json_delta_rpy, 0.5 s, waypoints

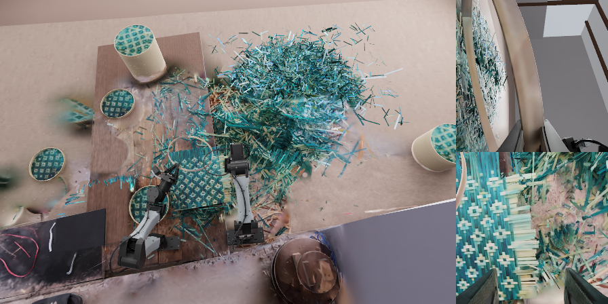R 335 -202 276, 34 14 -93, -5 -99 -16, 49. L 363 86 259, 85 -53 7, -7 2 100, 13. Camera -26 -201 1453, 34 1 -94, -8 -100 -5

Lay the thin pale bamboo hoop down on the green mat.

{"right": {"position": {"x": -61.6, "y": -65.4, "z": 39.6}, "rotation": {"roll": -10.5, "pitch": -10.1, "yaw": 4.9}}, "left": {"position": {"x": 133.4, "y": 91.9, "z": 33.2}, "rotation": {"roll": 1.6, "pitch": 8.1, "yaw": 19.8}, "grip": 0.00}}
